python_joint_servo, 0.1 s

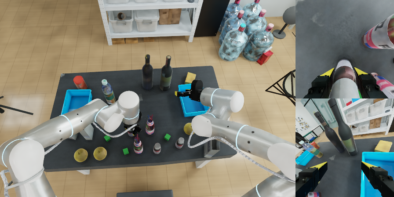R joints 31 -27 -27 122 -13 89 -3, 704 -252 204, 59 55 -59, 38 -83 -40, 85. L joints -22 -51 11 94 42 28 -3, 524 69 54, -1 1 -100, -65 -76 0, 44. Camera 95 -17 1204, 50 -2 -87, -4 -100 0
right.servo_j([0.549, -0.477, -0.463, 2.130, -0.220, 1.560, -0.047])
right.gripper.move(0.085)
left.servo_j([-0.378, -0.885, 0.194, 1.638, 0.738, 0.492, -0.049])
left.gripper.move(0.044)

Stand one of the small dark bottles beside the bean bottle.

left.servo_j([-0.382, -0.861, 0.174, 1.590, 0.731, 0.423, 0.096])
left.gripper.move(0.032)
